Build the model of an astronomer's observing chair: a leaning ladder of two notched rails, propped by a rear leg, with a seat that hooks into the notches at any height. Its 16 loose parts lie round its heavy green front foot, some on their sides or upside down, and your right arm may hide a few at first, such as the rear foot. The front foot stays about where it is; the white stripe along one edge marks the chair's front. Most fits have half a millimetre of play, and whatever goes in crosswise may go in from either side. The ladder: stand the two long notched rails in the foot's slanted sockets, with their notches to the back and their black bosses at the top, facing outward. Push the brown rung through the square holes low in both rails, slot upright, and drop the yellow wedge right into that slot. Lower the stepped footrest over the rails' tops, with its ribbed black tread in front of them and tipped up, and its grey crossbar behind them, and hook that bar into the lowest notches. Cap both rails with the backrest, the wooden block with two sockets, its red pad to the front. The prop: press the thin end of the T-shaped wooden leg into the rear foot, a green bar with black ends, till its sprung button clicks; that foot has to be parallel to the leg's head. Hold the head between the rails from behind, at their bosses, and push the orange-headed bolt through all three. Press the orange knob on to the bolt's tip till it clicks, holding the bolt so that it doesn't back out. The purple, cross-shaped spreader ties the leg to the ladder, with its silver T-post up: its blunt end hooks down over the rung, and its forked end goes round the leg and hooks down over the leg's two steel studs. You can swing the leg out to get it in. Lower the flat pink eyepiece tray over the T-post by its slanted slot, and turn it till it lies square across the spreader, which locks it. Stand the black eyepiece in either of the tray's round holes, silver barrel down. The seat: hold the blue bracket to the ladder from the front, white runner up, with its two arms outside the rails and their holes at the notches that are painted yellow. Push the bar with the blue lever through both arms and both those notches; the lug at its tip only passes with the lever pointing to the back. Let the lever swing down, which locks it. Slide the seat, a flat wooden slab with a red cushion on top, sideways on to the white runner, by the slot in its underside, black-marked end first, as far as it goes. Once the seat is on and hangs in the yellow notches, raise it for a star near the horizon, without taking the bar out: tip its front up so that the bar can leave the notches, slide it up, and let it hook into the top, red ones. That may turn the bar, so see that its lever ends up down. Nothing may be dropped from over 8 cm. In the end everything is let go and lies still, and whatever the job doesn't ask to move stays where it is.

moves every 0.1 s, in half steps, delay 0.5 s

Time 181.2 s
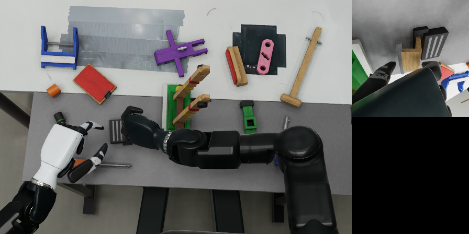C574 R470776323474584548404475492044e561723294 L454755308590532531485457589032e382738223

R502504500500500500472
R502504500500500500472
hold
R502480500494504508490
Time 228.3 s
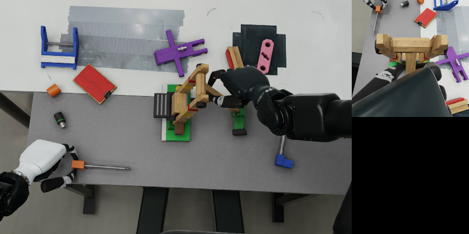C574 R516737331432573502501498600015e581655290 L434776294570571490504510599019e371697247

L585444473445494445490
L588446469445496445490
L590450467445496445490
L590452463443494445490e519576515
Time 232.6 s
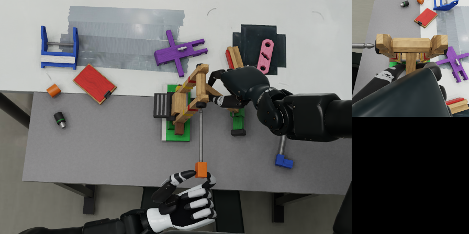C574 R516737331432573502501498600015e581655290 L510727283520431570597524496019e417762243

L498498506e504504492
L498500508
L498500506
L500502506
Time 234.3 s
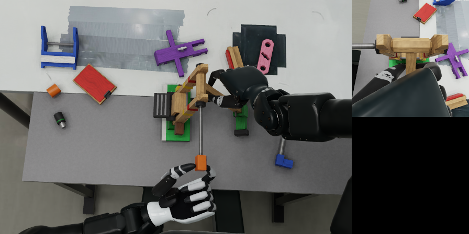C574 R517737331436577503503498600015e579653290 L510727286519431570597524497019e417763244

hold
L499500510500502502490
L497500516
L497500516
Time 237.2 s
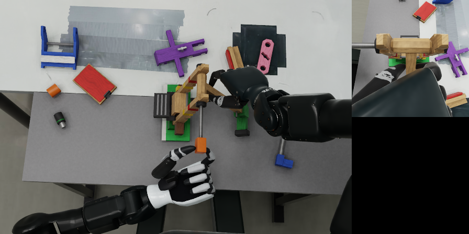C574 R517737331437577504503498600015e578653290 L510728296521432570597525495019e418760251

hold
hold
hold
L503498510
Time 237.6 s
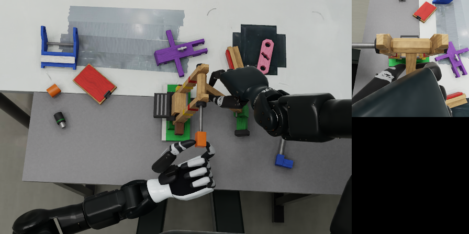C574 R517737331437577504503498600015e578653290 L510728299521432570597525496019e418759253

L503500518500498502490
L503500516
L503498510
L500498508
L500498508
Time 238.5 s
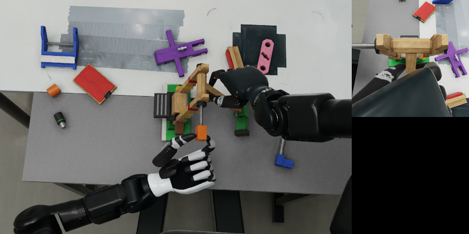C574 R517737331437577504503498600015e578653290 L510728302521432570597525496019e419758255

L501500514
L501500510
L500500504
hold
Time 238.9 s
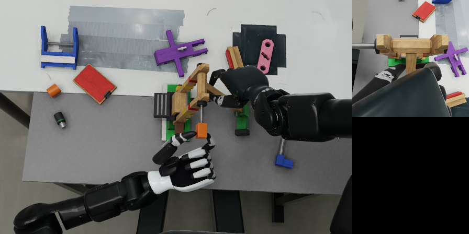C574 R517737332437578504504498600015e578653290 L510728304521432570597525496019e419758256

hold
hold
L498498504
L498500508
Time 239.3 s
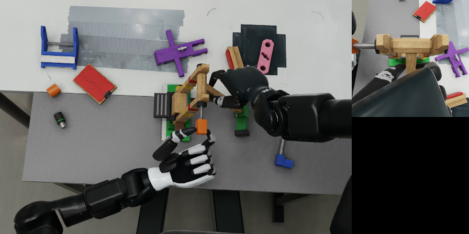C574 R517737331437578504503498600015e578653290 L511728306521432570597526496019e419758257

L499500518
L501500524
L501500520
L501500516
L501500516
L501500516
L501500516
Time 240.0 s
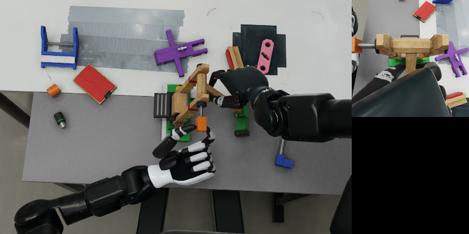C574 R517737331437578504503498600015e578653290 L510728308521432570597525496019e420757258

L501500514e497486520
L501500512e497486520
L502500506
hold
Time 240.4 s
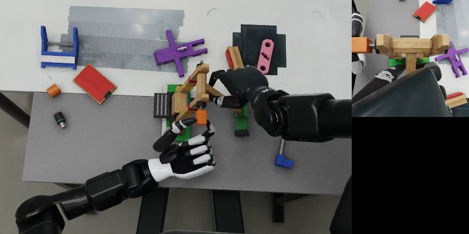C574 R517737331437577504503498600015e578653290 L511728311521432570597525496019e420756261

hold
hold
hold
hold
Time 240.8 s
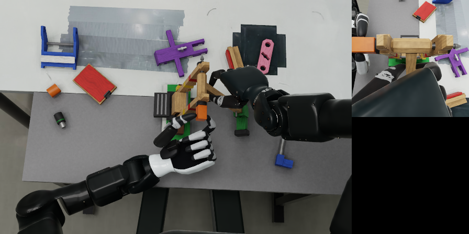C574 R517737331437578504503498600015e578653290 L511728313520432570597525496019e421755263

R496500502500500508491
R492498506501500516491
R490500507501500520491
R490500507501500520491
R494500504501500514491
R498500502500500506491
hold
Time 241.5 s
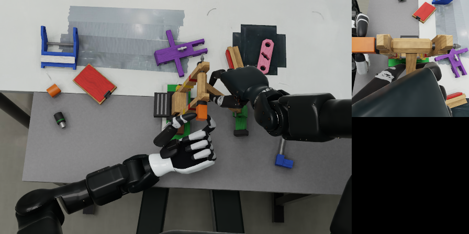C574 R517737332435576504504498600015e579654290 L511728314521432570597525496019e421754264

R498498502
R498498504
R498498504
R498498502
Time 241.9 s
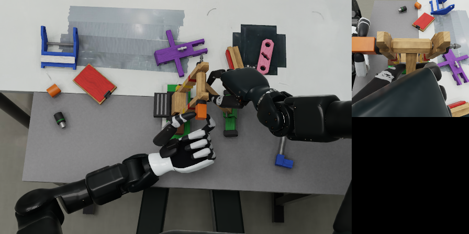C574 R516738332428569504504498600015e583658291 L510728314520432570597525496019e420754264

hold
hold
R500498500500500500521
R500498500500500500521
R500498500500500500509
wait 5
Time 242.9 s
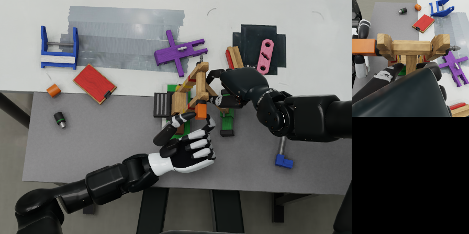C574 R515737332427568504503498600022e583658291 L510728314520432570597525496019e420754264

hold
hold
L500500500500500500519
L500500500500500500519
L500500500500500500513
L500500500500500500505
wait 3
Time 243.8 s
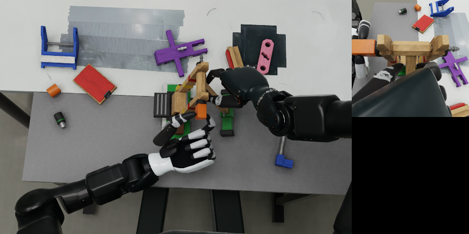C574 R515737332427568504503498600022e583658290 L510728314520432570597525496022e420754264

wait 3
R530488498 L498502470500500500512
R560476497 L497506440500500500512
R595482487514508505500 L492498428514498497507
R611494476529516512500 L487490435526494497500
R613532448531520516500e628580451 L479478451532490496500
R611560432531522518500e627622447 L476472457534490496500
R604580420525522521500 L474472461534488498500
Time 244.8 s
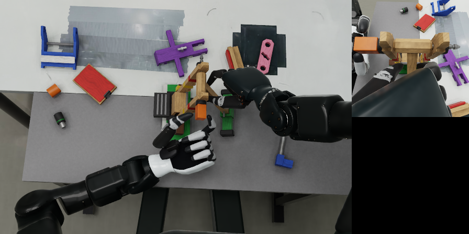C574 R518736331427569503502499600023e586658289 L510727311519431569597525497032e420755262

R598588421523522521500 L472470461534488498500
R588588427519520515500e597656401 L470470464534488498500
R585588433513520511500e588646377 L472472465534486500500e485502483
R583572446508518508500 L472474467534484500500e487504479
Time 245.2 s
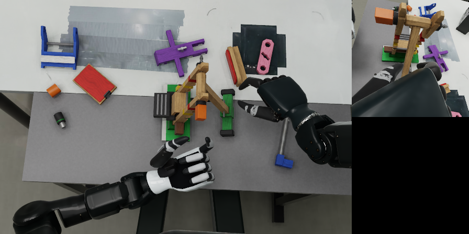C574 R536735326423559524509474596023e604665280 L508723299516418555597523506034e418757257

R577566448504516506500 L470476470534484500500
R546538468500510504500e528548428 L470480472534484502500
R521522485496508502500 L473482473534484502500
R508508494 L477484475532482502500e489506475
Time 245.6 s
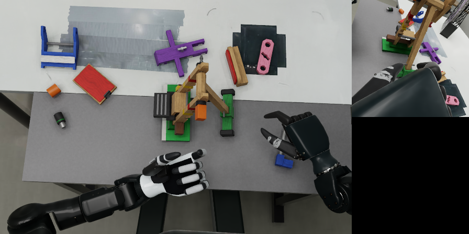C574 R550745314419541541522456587023e622691268 L504718290513406533596520520034e415757255

R502502498 L479486475532482504500e492510470
Re507516474 L479492481530482504500
Re508518468 L483496483530482506500
R506506496 L485498487532480508500
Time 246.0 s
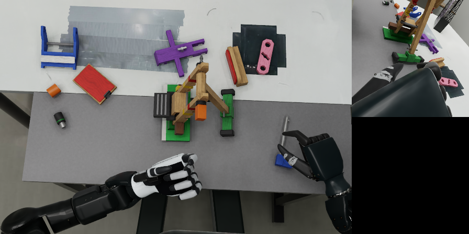C574 R560754307421536549530453583023e631704252 L499713284512401509593515534034e413756253

R502506496 L485500489532480508500e497508474
L488506495531480510500e503514472
Re507516472 L490510501528478509500
Re506520468 L494512502530480508500
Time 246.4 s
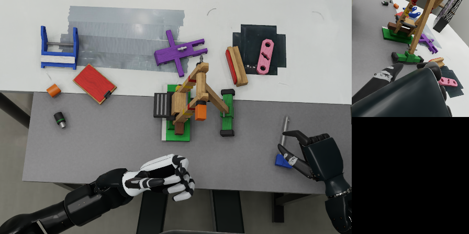C574 R560754307421535550531453583023e631706249 L496711278516402487587508548034e410757249

R506504498 L494512504531480510500
R504504496 L496514508529480512500e505508488
L497516514529480514500e511512483
R498496502e503514478 L497520520529480512500
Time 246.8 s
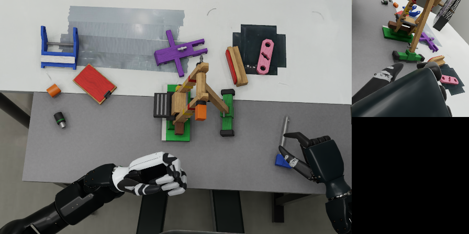C574 R561754306421536550531453583023e632707247 L494712276527409467579502561034e409757246

Re503516476 L499522524527480515500
L502522530527480515500
R500504498 L502522534529478516500e516508503
L500526544527478519500e520510501
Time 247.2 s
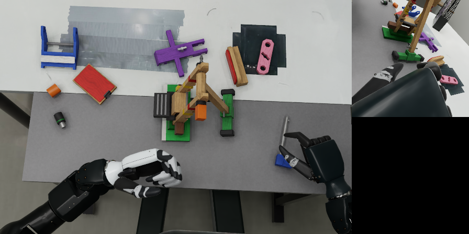C574 R561755306421536550532454583023e633709244 L493715276540422453571493571034e408757245

L500524546525478517500
Re501512482 L501530548523478519500
Re501512480 L499528552525478519500
R502502498 L495530560523478521500e515502515
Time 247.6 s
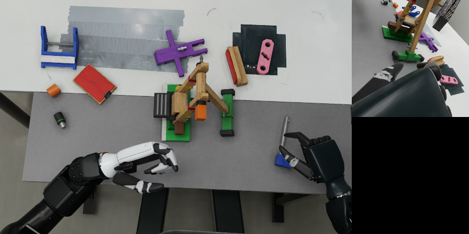C574 R561754306421536550532454583023e633711241 L494720281555438445562486578034e409758245

L493532564521478523500e519504515
L490532569519476521500
L488532569519478523500
L484532573517478525500
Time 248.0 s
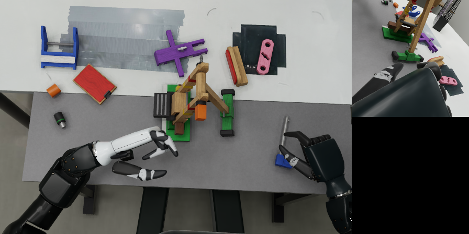C574 R561754307421536550531453583023e633712240 L495727289571457445552480583034e411758247

L482530575517476525500
Re501510486 L478530577517476525500e505490524
Re501510486 L474530575515478525500e505490524
L470528578513478525500
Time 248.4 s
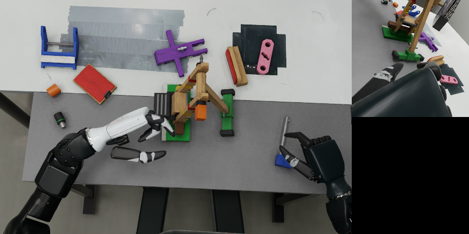C574 R561754306421536550531453583023e633712239 L493735302585478452542475587034e413758250

L468528576511476527500
L464528578511476527500
L460530576509476528500
L456530574506476530500
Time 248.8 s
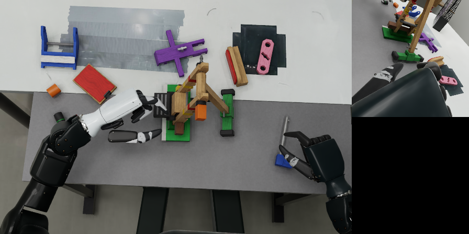C574 R561754306421536550531453583023e633713238 L489743316594501466533472590034e412755254

L454528571506476530500
L449526567504476530500
L447526561501476528500
Re499508490 L443524557502476530500
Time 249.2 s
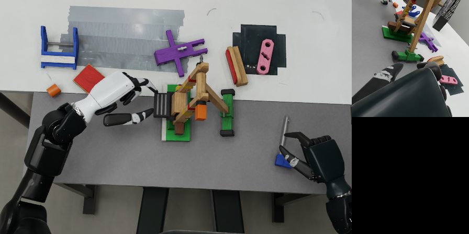C574 R561754306421536550531453583023e633714237 L483750331596522482524470592034e412753259

Re499508490 L443526555500476530500
L440522547497476528500
L440522541495476528500
L438522535492476530500
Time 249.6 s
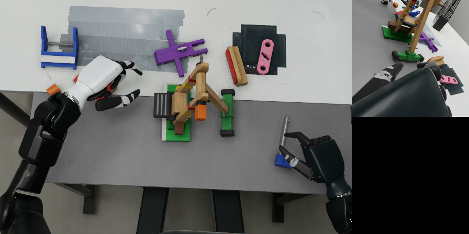C574 R561754306421536550531453583023e633714237 L473757345590543500514472595034e410749263

L439520529492476530500
L439516525491476528500
L441516521489478527500
L443516513487478527500
